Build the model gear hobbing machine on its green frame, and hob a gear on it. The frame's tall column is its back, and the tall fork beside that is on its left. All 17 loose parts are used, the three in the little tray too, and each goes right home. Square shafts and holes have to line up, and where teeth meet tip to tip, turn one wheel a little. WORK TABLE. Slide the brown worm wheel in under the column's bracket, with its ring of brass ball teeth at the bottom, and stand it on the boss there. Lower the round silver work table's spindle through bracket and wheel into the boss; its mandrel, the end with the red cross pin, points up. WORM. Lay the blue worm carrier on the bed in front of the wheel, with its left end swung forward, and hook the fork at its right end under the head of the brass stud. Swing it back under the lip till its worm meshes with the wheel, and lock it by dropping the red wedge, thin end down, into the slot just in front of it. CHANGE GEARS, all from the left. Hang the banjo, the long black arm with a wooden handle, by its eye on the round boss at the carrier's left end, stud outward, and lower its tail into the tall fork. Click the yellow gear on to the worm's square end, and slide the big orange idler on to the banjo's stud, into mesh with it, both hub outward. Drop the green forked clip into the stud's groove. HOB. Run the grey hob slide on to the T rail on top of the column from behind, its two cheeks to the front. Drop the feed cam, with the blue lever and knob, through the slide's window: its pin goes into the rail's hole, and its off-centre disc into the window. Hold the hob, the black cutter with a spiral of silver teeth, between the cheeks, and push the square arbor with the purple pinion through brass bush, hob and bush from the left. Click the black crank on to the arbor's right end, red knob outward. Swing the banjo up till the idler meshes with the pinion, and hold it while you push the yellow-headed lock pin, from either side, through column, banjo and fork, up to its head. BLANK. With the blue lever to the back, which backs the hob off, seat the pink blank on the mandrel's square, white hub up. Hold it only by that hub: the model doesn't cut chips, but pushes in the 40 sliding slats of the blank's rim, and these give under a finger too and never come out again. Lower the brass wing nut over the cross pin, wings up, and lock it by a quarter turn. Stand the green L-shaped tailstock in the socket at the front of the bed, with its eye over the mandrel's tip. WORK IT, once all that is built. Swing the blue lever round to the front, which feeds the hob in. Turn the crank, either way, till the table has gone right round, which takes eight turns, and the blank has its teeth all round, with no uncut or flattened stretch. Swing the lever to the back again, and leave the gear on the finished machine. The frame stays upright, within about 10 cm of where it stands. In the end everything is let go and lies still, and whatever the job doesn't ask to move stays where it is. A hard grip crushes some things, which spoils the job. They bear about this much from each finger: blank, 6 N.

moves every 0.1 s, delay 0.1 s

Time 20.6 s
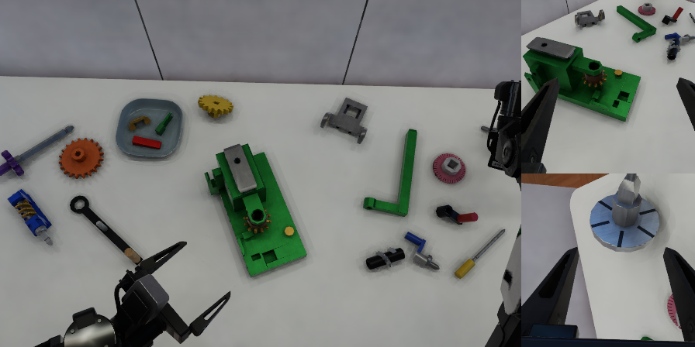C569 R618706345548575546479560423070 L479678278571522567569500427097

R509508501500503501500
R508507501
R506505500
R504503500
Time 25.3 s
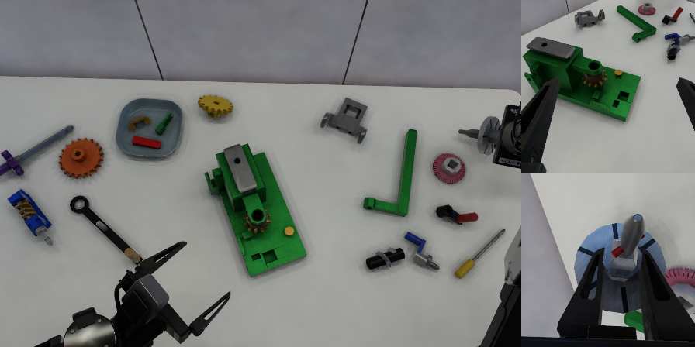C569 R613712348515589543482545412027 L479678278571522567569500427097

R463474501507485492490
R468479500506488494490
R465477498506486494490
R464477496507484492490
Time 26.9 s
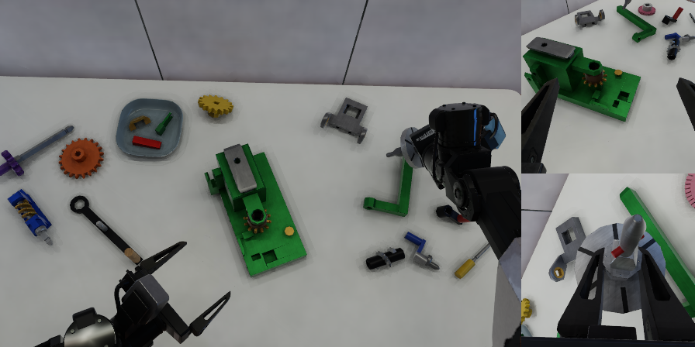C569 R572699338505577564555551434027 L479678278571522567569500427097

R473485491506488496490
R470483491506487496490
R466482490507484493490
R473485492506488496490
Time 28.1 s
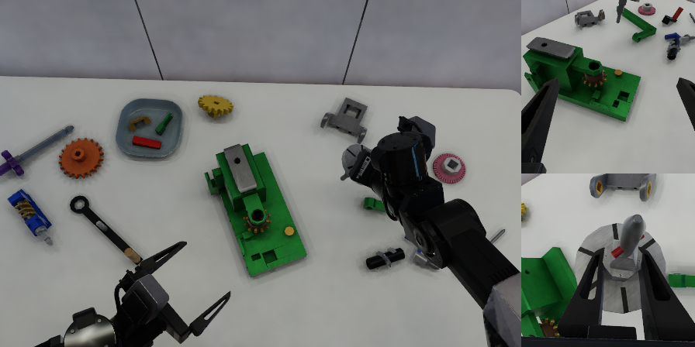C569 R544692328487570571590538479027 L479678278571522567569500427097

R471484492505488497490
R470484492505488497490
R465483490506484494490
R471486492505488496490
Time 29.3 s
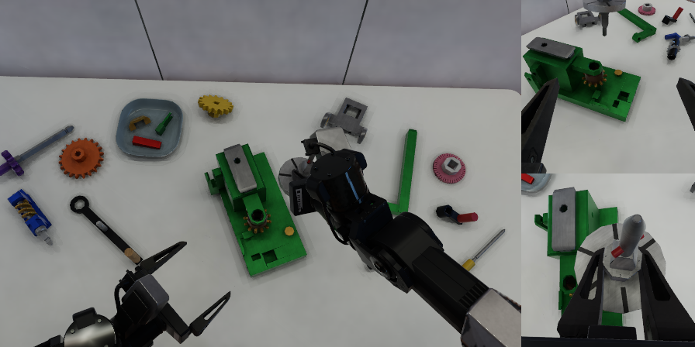C569 R515683318467566568594515531027 L479678278571522567569500427097

R471489486505488497490
R474492486505489498490
R477494487505490497490
R477494487505491498490
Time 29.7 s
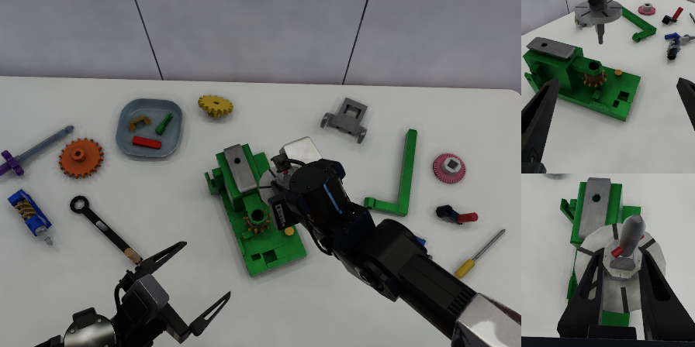C569 R506682314461565565588507546027 L479678278571522567569500427097

R480493488505492499490
R485493492504494500490
R489495494503496500490
R491498495503496500490
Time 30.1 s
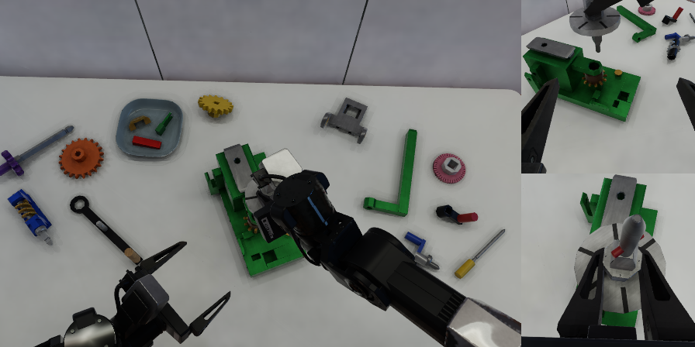C569 R501682310457564564584502554027 L479678278571522567569500427097

R491499495503496501490
R491499494502497501490
R492497494503497501490
R491497494503496501490
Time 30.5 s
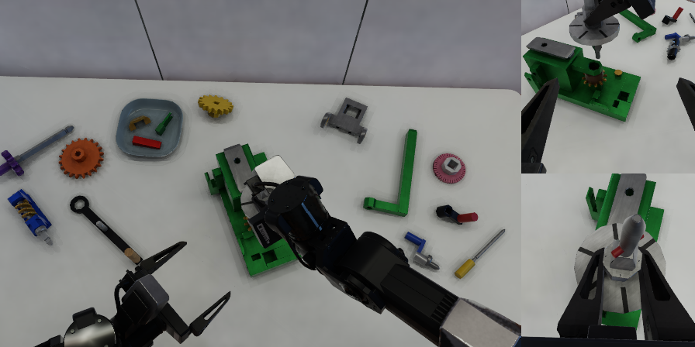C569 R499684309456564563582500557027 L479678278571522567569500427097

R493497496502497501490
R495493497502498502490
R496492499503499502490
R496492499
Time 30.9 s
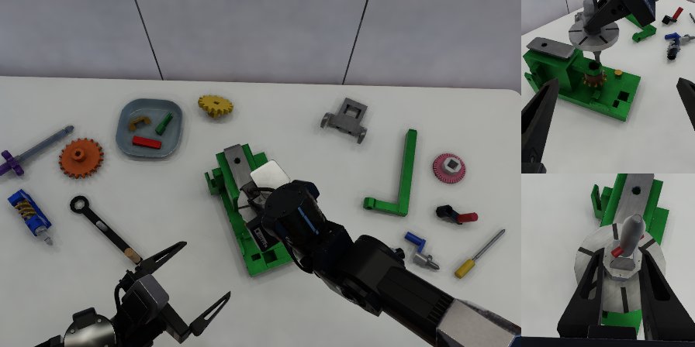C569 R498686308455564562581499559027 L479678278571522567569500427097

R496492498
R496492499
R497493499
R499495500
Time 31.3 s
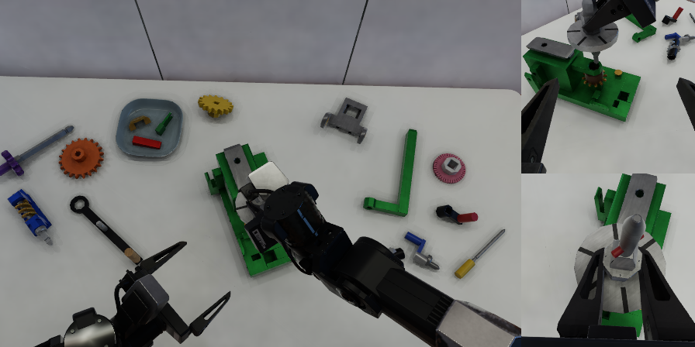C569 R497685308454563563580499560027 L479678278571522567569500427097

R500497500
hold
hold
hold
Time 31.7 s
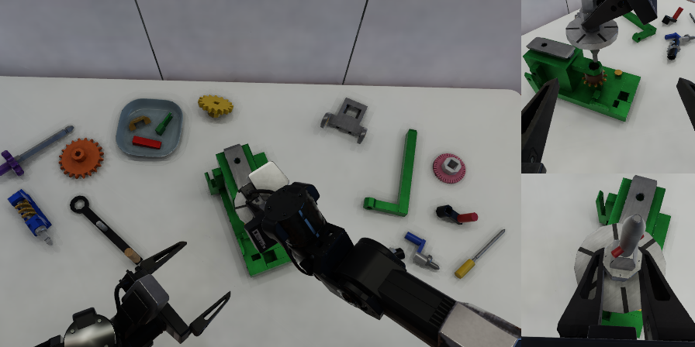C569 R496684307454562563580499560027 L479678278571522567569500427097

hold
R499502500501495500490
R499505501502490500490
R501511501501493500490
R505515503
R504517502
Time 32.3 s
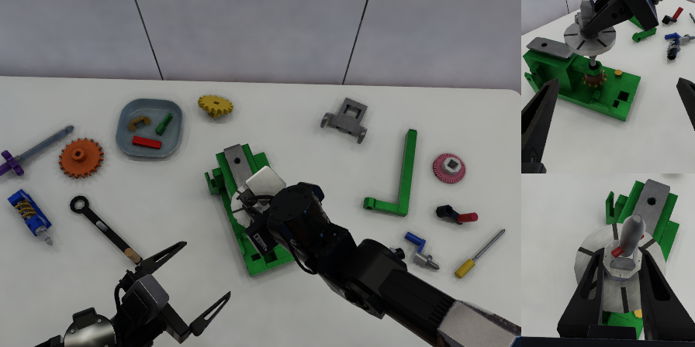C569 R495686307448560560574498567027 L479678278571522567569500427097

R503516501
R502515501
R502515501
R502515501499498500490
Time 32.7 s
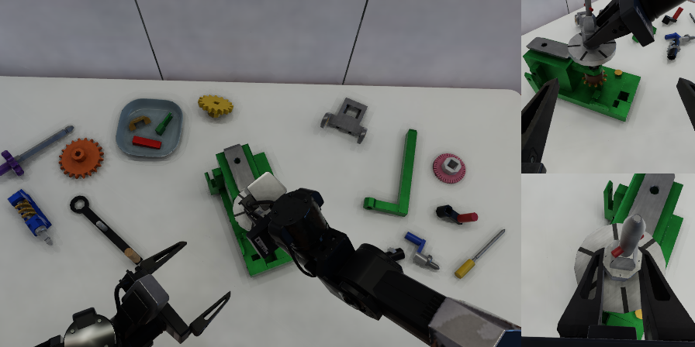C569 R495691307448560560574497567027 L479678278571522567569500427097

R502516500498495499490
R502516500498491500490
R501516500498487500490
R503513501498492499490
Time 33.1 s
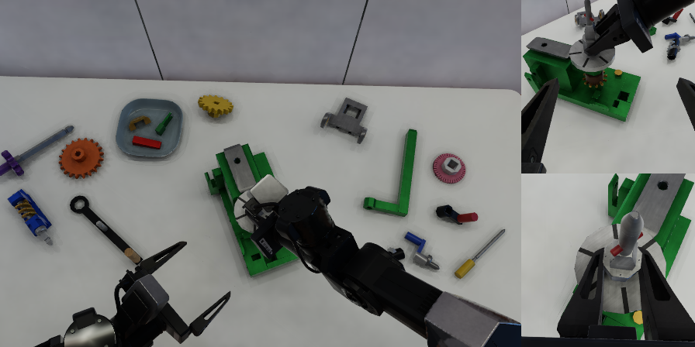C569 R495695307442560555567497574027 L479678278571522567569500427097

R503511502498503499490
R502512501498509499490
R500511499499508499490
R500513498499509499490
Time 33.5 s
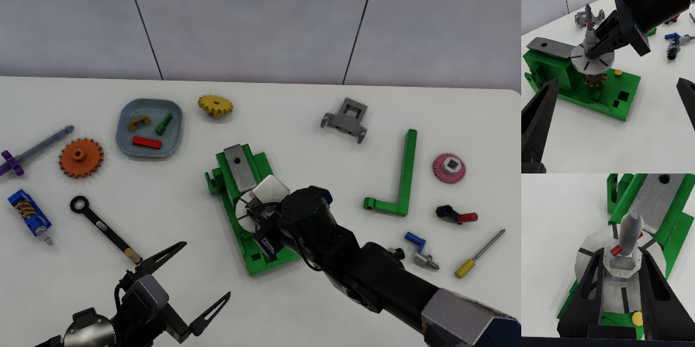C569 R496697308443560556569498572027 L479678278571522567569500427097

R501514499498511499490
R501514499498508498490
R500512498498503498490
R500511499
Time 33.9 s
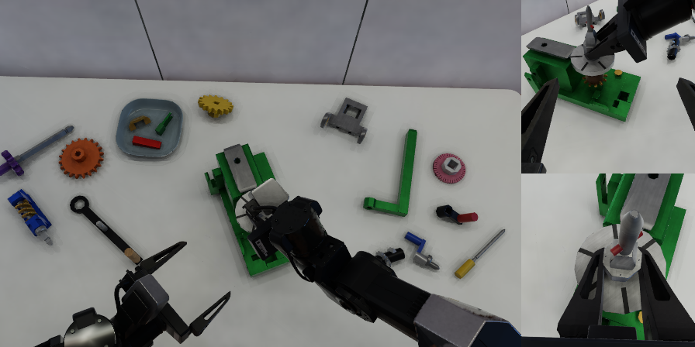C569 R496697308449558563577499563027 L479678278571522567569500427097

R500510499
R501509500
R501508499
R501506499
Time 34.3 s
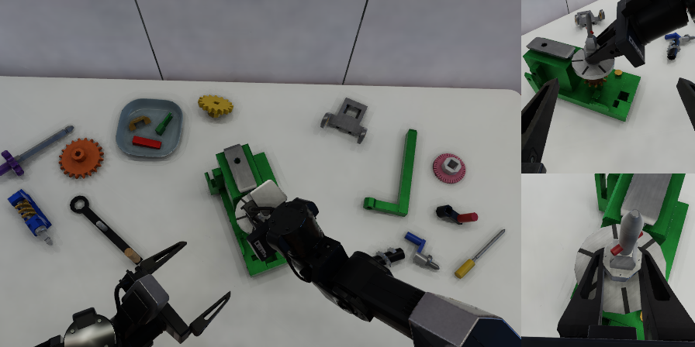C569 R496699308450560563578499563027 L479678278571522567569500427097

R501504499
R501503499
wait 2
R501504500500500501490
R501506499501501502490
R502504500
R501503499
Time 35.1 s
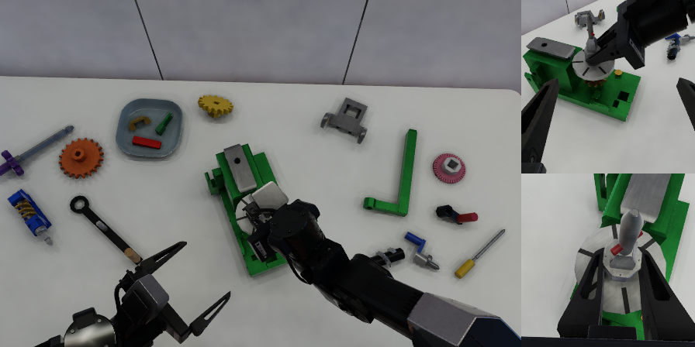C569 R496700308450558564578500562027 L479678278571522567569500427097

R501503499
R501503500
R501503500
R500503500
